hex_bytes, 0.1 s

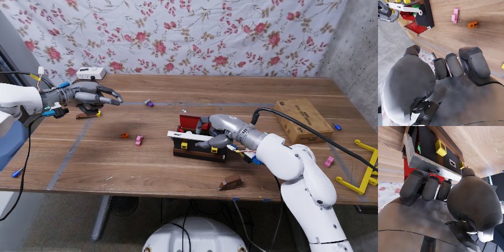R 30 485 401, -59 80 12, 0 15 -99, 34, tips -42 -139 236, -40 -183 237, -13 -138 139, 5 -143 129, 24 -149 124. L -247 419 507, 88 44 -16, -10 51 85, 34, tips -57 146 225, -56 188 225, -25 148 130, -6 153 123, 13 163 111. Camera 617, -1 73 69, 100 1 0

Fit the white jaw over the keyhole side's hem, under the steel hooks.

80E80573A8008008009D08008008008008008008008008008008008008008008008008008008008008009C9800800800800800800800800800800800800800800800
